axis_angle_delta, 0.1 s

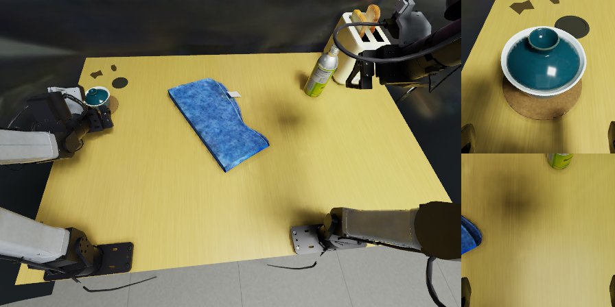R 278 -356 306, 46 1 -89, 1 -100 0, 98. L 422 363 64, 83 10 -55, 13 -99 0, 96. Camera -33 -9 617, 45 -9 -89, -9 -99 5

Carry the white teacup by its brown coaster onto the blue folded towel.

left position: 1.4 -0.1 -1.6; rotation: 0.10 -0.99 -0.04 0.5; gripper: 9.6
